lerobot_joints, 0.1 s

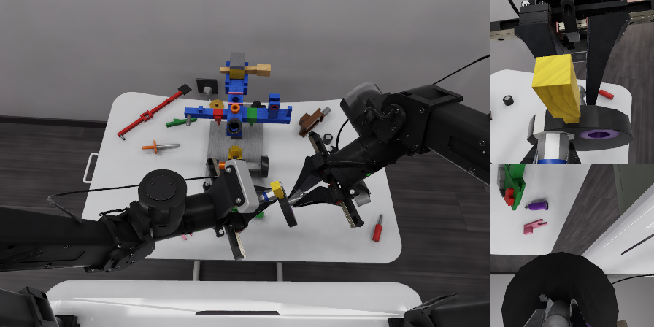R joints 21 88 61 -61 -42 97, 209 -102 195, -22 64 -73, -96 -27 6, 14. L joints -52 89 25 51 17 12, 210 -52 201, 33 -92 -22, -94 -32 -10, 20. Camera 0 -1 700, 48 -2 -88, 1 -100 3
{"right_j1.pos": 21.3, "right_j2.pos": 87.9, "right_j3.pos": 61.3, "right_j4.pos": -60.8, "right_j5.pos": -41.6, "right_j6.pos": 96.8, "right_grip.pos": 16, "left_j1.pos": -51.9, "left_j2.pos": 88.7, "left_j3.pos": 24.9, "left_j4.pos": 51.1, "left_j5.pos": 16.6, "left_j6.pos": 12.4, "left_grip.pos": 23}

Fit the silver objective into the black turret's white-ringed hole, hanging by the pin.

{"right_j1.pos": 21.3, "right_j2.pos": 87.7, "right_j3.pos": 61.3, "right_j4.pos": -61.1, "right_j5.pos": -42.3, "right_j6.pos": 97.0, "right_grip.pos": 0, "left_j1.pos": -52.1, "left_j2.pos": 88.6, "left_j3.pos": 24.8, "left_j4.pos": 51.5, "left_j5.pos": 16.1, "left_j6.pos": 12.3, "left_grip.pos": 0}
